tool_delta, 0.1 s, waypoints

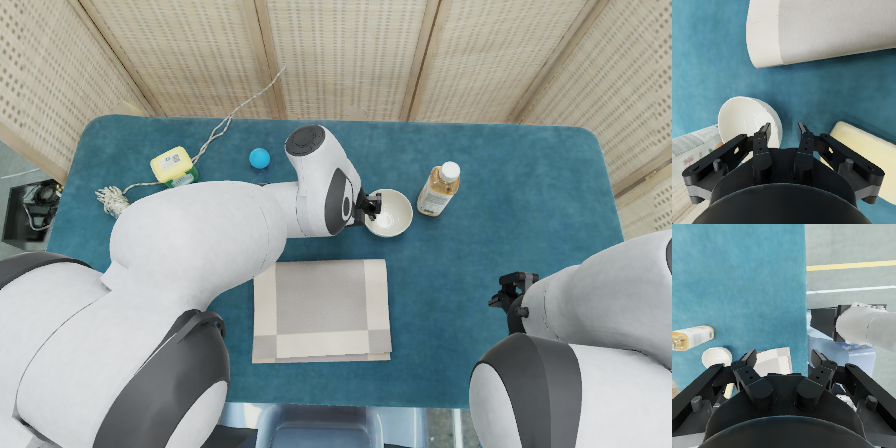R 232 553 41, -3 100 -3, -11 -4 -99, 85. L 62 818 333, 33 94 -2, -94 34 2, 42. Camera 862, 0 93 36, 100 0 0

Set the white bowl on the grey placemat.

L494495507500499499458
